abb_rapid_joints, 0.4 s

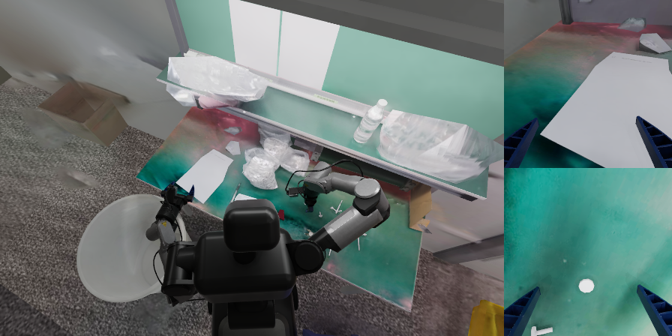R joints 69 -134 -55 -115 81 -53 49, 317 -325 28, 0 0 -100, 100 -9 0, 102. L joints 9 11 27 -119 -116 -50 -42, 432 318 69, 92 -25 -29, -26 -97 0, 102. Camera -128 -29 1233, 48 -2 -88, -6 -100 -2
T_ROB_R: MoveAbsJ [68.9,-133.9,-54.9,-115.1,81.5,-52.7,48.5], vmax, fine, tool0;
T_ROB_R: g_MoveTo 102.2;
T_ROB_L: MoveAbsJ [9.3,11.3,27.3,-119.2,-115.7,-49.7,-41.7], vmax, fine, tool0;
T_ROB_L: g_MoveTo 102.2;

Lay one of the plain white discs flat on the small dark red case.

T_ROB_R: MoveAbsJ [68.9,-134.1,-54.6,-115.1,81.7,-52.7,48.6], vmax, fine, tool0;
T_ROB_R: g_MoveTo 97.9;
